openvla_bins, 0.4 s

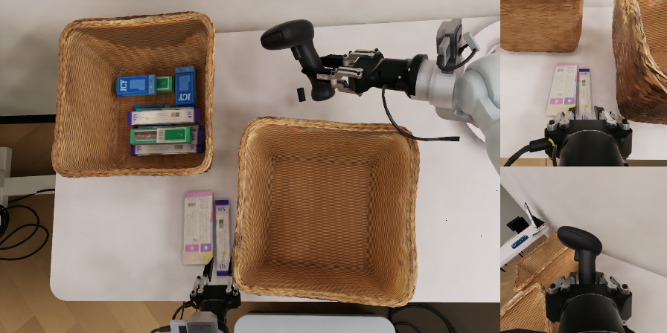R 110 -178 752, -82 -21 53, 53 -63 57, 35. L -58 194 866, 5 -48 88, 99 -5 -9, 36. Camera 905, -10 -15 -98

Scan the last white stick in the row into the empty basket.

128 128 128 128 128 128 0 128 124 134 128 128 128 101
